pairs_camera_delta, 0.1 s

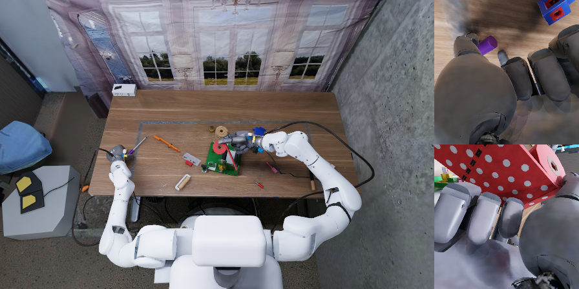R 22 -1 1184, -90 41 10, -9 6 -99, 78, tips -78 -117 234, -76 -211 234, -26 -135 139, -12 -144 129, 5 -151 122. L -506 54 1477, 12 31 94, -83 -49 26, 36, tips -70 146 219, -71 192 219, -32 147 125, -13 153 117, 9 153 118. Camera 1335, 1 -48 -88

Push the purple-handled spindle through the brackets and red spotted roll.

R: position x=+0 y=+0 z=+0 rotation rx=+0.0 ry=+0.0 rz=-0.1 grip=-43 thumb thumb_x=+0 thumb_y=+0 thumb_z=+0 ring ring_x=+0 ring_y=+0 ring_z=+0 | L: position x=+2 y=+0 z=+2 grip=-36 thumb thumb_x=+6 thumb_y=+11 thumb_z=-3 index index_x=+5 index_y=-13 index_z=-2 middle middle_x=+0 middle_y=+0 middle_z=+0
